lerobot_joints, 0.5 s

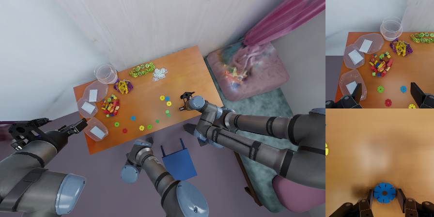R joints -45 -77 -155 -39 90 44, 269 -226 11, 0 0 -100, 0 -100 0, 49. L joints -43 -52 -111 -86 70 42, 369 369 422, 48 1 -88, 1 -100 -1, 88. Camera 249 -14 890, 9 -3 -100, -35 -94 -1
{"right_j1.pos": -45.5, "right_j2.pos": -76.7, "right_j3.pos": -154.7, "right_j4.pos": -38.6, "right_j5.pos": 90.2, "right_j6.pos": 44.4, "right_grip.pos": 56, "left_j1.pos": -43.3, "left_j2.pos": -52.4, "left_j3.pos": -110.9, "left_j4.pos": -85.8, "left_j5.pos": 70.4, "left_j6.pos": 42.3, "left_grip.pos": 100}

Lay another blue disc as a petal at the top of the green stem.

{"right_j1.pos": -45.5, "right_j2.pos": -76.4, "right_j3.pos": -154.5, "right_j4.pos": -39.0, "right_j5.pos": 90.2, "right_j6.pos": 44.4, "right_grip.pos": 40, "left_j1.pos": -43.3, "left_j2.pos": -52.4, "left_j3.pos": -110.9, "left_j4.pos": -85.8, "left_j5.pos": 70.4, "left_j6.pos": 42.3, "left_grip.pos": 100}
